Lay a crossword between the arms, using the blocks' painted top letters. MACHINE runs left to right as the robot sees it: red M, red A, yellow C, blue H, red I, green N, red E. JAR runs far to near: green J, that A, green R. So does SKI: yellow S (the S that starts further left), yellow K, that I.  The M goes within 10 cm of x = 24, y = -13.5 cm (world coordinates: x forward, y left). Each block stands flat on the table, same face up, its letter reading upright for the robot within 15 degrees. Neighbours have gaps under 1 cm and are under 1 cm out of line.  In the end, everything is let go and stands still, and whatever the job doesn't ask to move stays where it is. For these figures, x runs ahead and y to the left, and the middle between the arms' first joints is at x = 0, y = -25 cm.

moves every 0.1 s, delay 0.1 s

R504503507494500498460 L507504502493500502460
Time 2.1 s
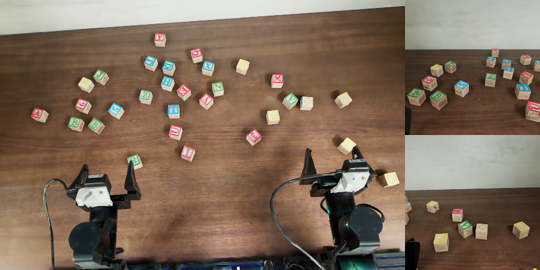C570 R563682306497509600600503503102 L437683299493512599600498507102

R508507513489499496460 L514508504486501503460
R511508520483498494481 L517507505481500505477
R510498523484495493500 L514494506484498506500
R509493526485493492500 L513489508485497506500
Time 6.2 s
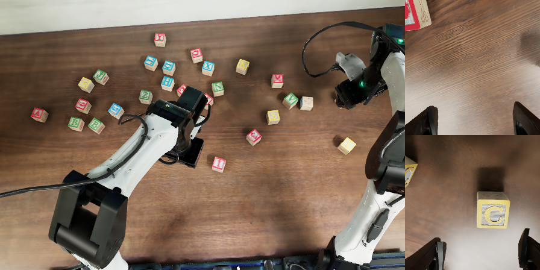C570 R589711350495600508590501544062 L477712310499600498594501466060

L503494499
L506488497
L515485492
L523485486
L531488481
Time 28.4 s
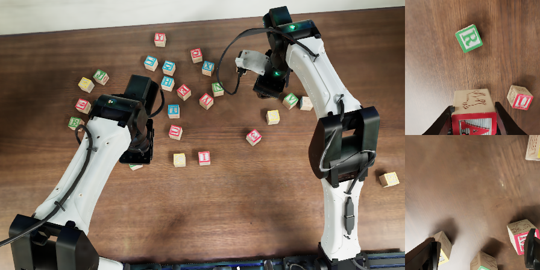C570 R534706360487599508532496595070 L455695309491600503501497600031

R518497520504480505500 L519494484502494502490
R513498516503483505500 L514496488502495502490
R510499514503486505500 L511498492502496502490
R510500513503488505500 L511499493502498502490
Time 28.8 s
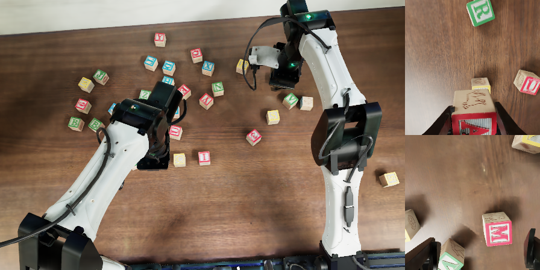C570 R540708365485599507517496599070 L462695306491600503496496600031

R510499511503490504500 L510500495501498502490
R507497508503493504500 L505500495
R503497506502495504500 L503502498
R501499505502497504500 L502502500
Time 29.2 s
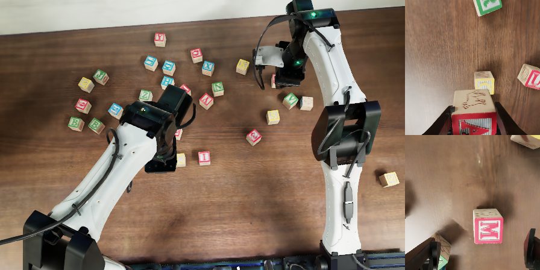C570 R543710368484598507507495600070 L466696305491600503493497600031

R500502505501498504500 L503503501502501502490
R501504503500499504500 L504503503502502502490
R501506503500499504500 L503503501501502502490
R501503503501499504500 L501502499501502502490
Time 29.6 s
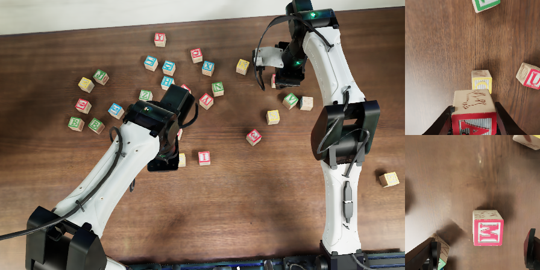C570 R543711368484598506505495600070 L467697306491600503493496600031

R501501502500499504500 L501499499501502502490
R501501500499499504500 L500498498501502502490
R501500500500499504500 L500498497501502502490
R501499502501499504500 L500498497501502502490
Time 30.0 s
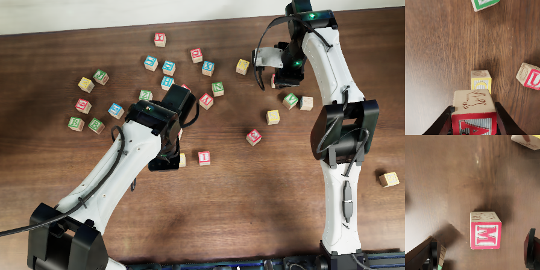C570 R543712369483598507505494600070 L467698307491600503493496600031

R501498500500499504500 L500498497501502502490
R501498500500500504500 L499498498
R501498501 L498498498
L499498498
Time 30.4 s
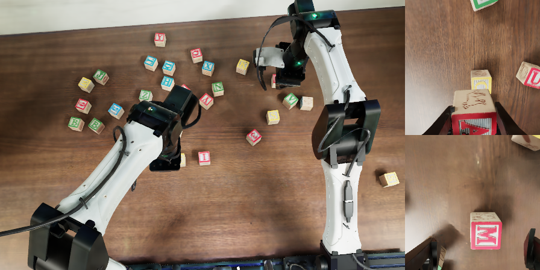C570 R543712369481598506505495600070 L468698307489599504494496600031

L499499498
L500499498
L499499498
L499499498
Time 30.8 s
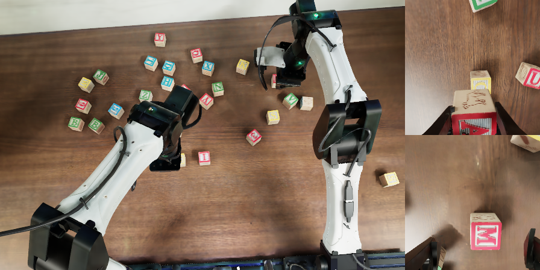C570 R543712369479598506505495600070 L468698307489599504495495600031

L499499498
hold
hold
hold
hold
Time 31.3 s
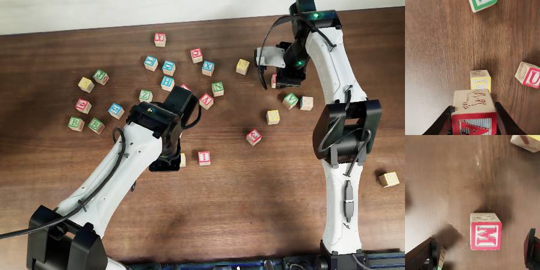C570 R543712369479598506505495600070 L467697306489599505495495600031

hold
hold
hold
hold
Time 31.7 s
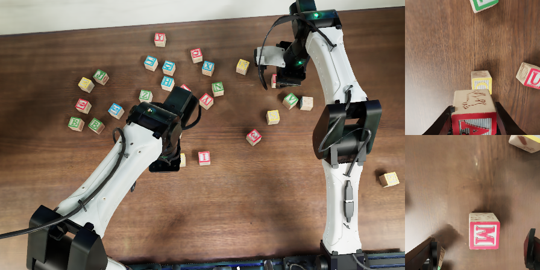C570 R543711369479598507505494600070 L467697306489599504495495600031

hold
L492503499
L485506498
L477513498
L470518501
R500508501500501499500 L477526503500501500490
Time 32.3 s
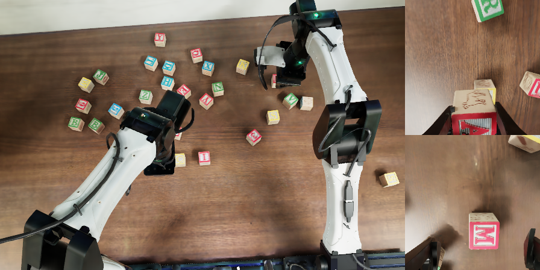C570 R543711369479598507505494600070 L463700305489599505494495600031

R501515503500502499500 L487532506
R501522503 L499533508
R501530498497503499500 L504534508
R501530496496503499500 L506535507496500502490
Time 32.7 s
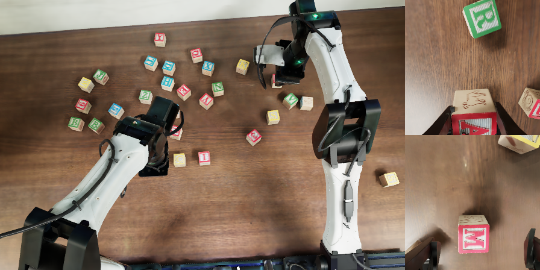C570 R543712372479597510505491599070 L460707307490599509494491599031

R501527495495502499500 L507533505496500502490
R501520495496502499500 L507528503497500502490
R501516497497502499500 L507525502497500502490
R501510497 L504521501496499502490
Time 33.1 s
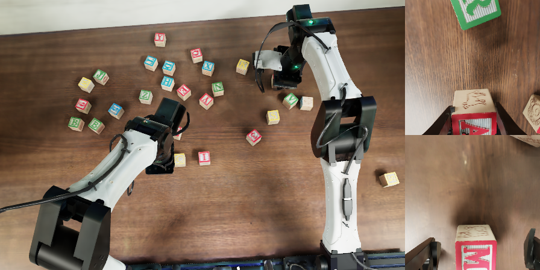C570 R543720372479597508506493600070 L462716310490599508495491599031

R501509496 L503519501497499502490
R501508496 L501515501497499502490
R501507496 L501511500
R501507496 L500510499497499502490
